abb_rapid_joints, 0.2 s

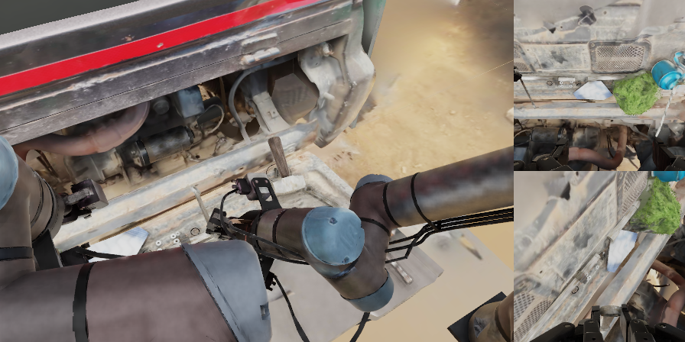R joints 130 -81 127 -183 -101 79, 408 141 207, 69 31 -66, 40 60 69, 24. L joints 73 -127 111 -103 -80 -15, 374 375 442, 52 1 -85, -2 100 0, 88. Camera -5 284 880, 57 -32 -76, -48 -88 0
T_ROB_R: MoveAbsJ [129.8,-81.0,126.8,-183.3,-101.2,78.9], vmax, fine, tool0;
T_ROB_R: g_MoveTo 24.1;
T_ROB_L: MoveAbsJ [72.9,-127.4,110.9,-103.3,-80.5,-15.1], vmax, fine, tool0;
T_ROB_L: g_MoveTo 87.6;

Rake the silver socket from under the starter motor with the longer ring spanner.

T_ROB_R: MoveAbsJ [142.8,-86.3,135.5,-180.6,-113.8,61.6], vmax, fine, tool0;
T_ROB_R: g_MoveTo 0.0;
